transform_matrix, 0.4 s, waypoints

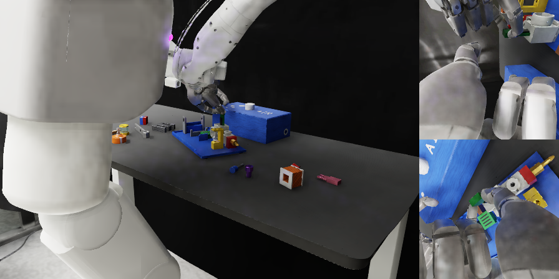R 412 -41 106, 71 -37 -60, -41 -91 6, 17, tips -39 -87 193, -37 -111 193, -19 -80 97, 0 -82 92, 20 -87 81. L 460 27 138, -55 -80 -24, 65 -22 -73, 69, tips -52 62 200, -51 143 200, -17 78 100, 1 80 93, 21 82 84. Camera -416 -699 347, 73 62 -30, 65 -76 0
right matrix: 0.567 -0.415 0.712 0.412 -0.204 -0.908 -0.366 -0.041 0.798 0.063 -0.599 0.106; gripper: 0.017; thumb: -0.039 -0.087 0.193; index: -0.037 -0.111 0.193; middle: -0.019 -0.080 0.097; ring: 0.000 -0.082 0.092; little: 0.020 -0.087 0.081
left matrix: -0.529 0.650 -0.546 0.460 0.553 -0.224 -0.802 0.027 -0.644 -0.726 -0.241 0.138; gripper: 0.069; thumb: -0.052 0.062 0.200; index: -0.051 0.143 0.200; middle: -0.017 0.078 0.100; ring: 0.001 0.080 0.093; little: 0.021 0.082 0.084

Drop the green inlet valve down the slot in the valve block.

right matrix: 0.568 -0.415 0.711 0.412 -0.204 -0.908 -0.366 -0.041 0.797 0.062 -0.600 0.100; gripper: 0.000; thumb: -0.039 -0.086 0.193; middle: -0.019 -0.080 0.096
left matrix: -0.530 0.649 -0.546 0.460 0.552 -0.224 -0.803 0.027 -0.643 -0.727 -0.239 0.138; gripper: 0.071; thumb: -0.052 0.063 0.200; index: -0.051 0.142 0.200
